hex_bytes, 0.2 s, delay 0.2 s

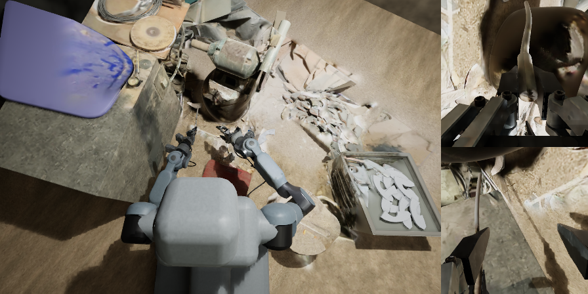R -23 1228 482, -58 61 54, 33 78 -53, 69. L -160 1191 485, 25 55 80, 7 -83 55, 14. Camera 1421, -1 96 30, 100 1 0

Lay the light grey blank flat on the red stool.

8A68777DD77981D7E628B83282F86C8268287C2FFF
